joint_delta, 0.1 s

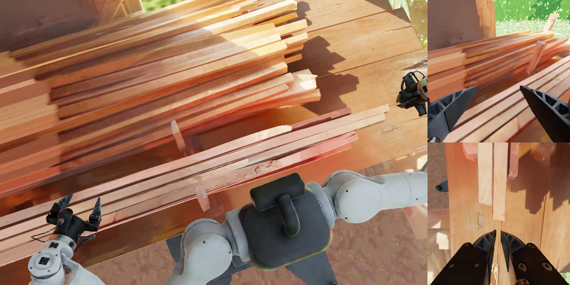R joints -151 -15 150 -73 -1 -31 81, 249 -626 161, 10 10 -99, 99 0 10, 8. L joints 146 -44 -171 -100 -32 28 -79, 253 507 309, 71 -40 -58, -49 -87 -1, 80. Camera -4 181 1514, 24 -8 -97, -33 -94 0

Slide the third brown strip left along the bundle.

R499493505511497488503501
